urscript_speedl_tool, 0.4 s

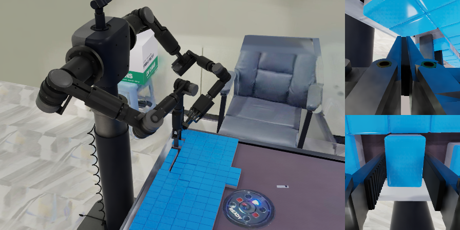R 26 1261 1603, -1 100 0, -32 0 -95, 36. L 61 1231 1691, -64 61 -46, 58 0 -81, 0. Camera 1293, 0 56 83, 100 0 0

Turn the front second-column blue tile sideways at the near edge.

speedl(in_tool([0.001, 0.037, -0.053, 0.00, 0.00, -0.02]), a=5) # right
rq_move(168) # right
speedl(in_tool([0.000, 0.000, 0.000, 0.00, 0.00, 0.00]), a=5) # left
rq_move(255) # left
